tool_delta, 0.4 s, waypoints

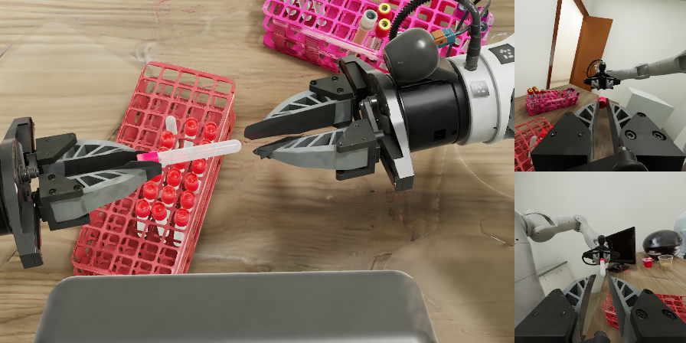R 13 601 324, -97 -1 -24, -23 30 93, 26. L -81 603 305, 97 3 23, 23 -30 -92, 13. Camera 842, 1 90 44, 100 -1 0

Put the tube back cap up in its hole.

R501502477499500500499 L498483506507473509487
